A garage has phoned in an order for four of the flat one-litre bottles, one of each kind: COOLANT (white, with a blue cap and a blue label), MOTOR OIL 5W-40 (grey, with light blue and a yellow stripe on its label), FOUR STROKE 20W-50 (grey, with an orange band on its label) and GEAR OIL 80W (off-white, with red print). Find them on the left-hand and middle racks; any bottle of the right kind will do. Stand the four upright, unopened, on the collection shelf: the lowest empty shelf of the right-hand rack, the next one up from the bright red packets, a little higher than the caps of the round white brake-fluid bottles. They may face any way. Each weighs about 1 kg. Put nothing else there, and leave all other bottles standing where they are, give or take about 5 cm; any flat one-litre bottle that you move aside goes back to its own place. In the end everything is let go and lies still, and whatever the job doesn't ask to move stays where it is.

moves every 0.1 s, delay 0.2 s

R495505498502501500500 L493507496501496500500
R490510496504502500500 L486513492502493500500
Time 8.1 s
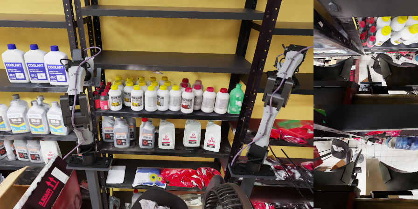C529 R666624511503589546600500494087 L414623524504556583600500495087

R481516493507503499500 L477521488504488500500
R477513493512504497500 L471519488508485500500
R472512497515503495500 L469517492510485501500
R473514501517502495500 L468516496510485501500
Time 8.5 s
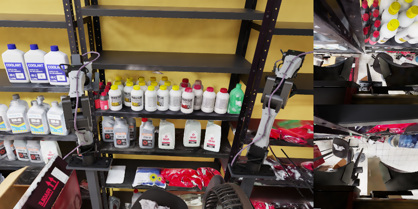C529 R663631508501590544600503492087 L410631520498558582600500502087

R473517506516500496500 L467516500510485502500
R474519508516500497500 L467517501510486502500
R473518512515498498500 L467516501510486503500
R472518512515497498500 L465514502510487503500
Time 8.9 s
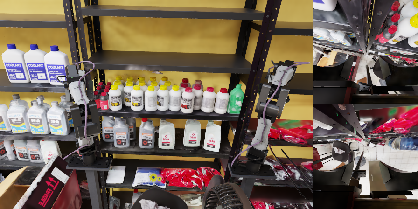C529 R652640504504585553600501492087 L400641516485555582598499519087

R472517513514495498500 L466513503511488504500
R472518514514494499500 L465514504511488504500
R473518515513494499500 L467514505511490504500
R472519516512493499500 L467512506512490505500
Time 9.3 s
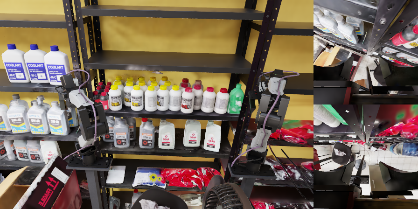C529 R642650504500580560600501498087 L389652514471553580594500534087

R472519517511493499500 L467511508512491505500
R473519517511493499500 L467513510512492505500
R475519517511494499500 L466513514512494506500
R475519517511494499500 L467515518512495506500
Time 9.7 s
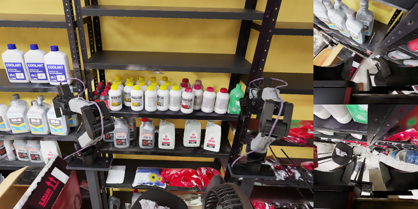C529 R631660506492577564600503509087 L380661513460548578589500546087

R475518518511494499500 L469513522513496507500
R474517519511494500500 L470508524514497509500
R474517520511494500500 L471504525515497510500
R474517521511494500500 L471499525516496511500
